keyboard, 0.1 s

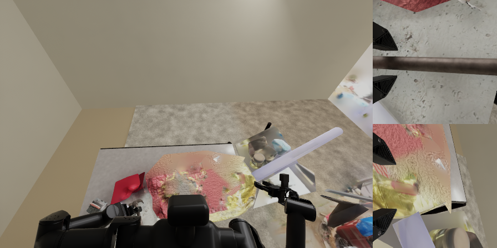R 500 1095 477, -35 64 68, 93 33 17, 71. L -363 1245 334, 11 95 30, -86 24 -44, 41. Camera 1268, -1 72 70, 100 1 0

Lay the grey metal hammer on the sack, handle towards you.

R> x1 L> f1 w1 x1
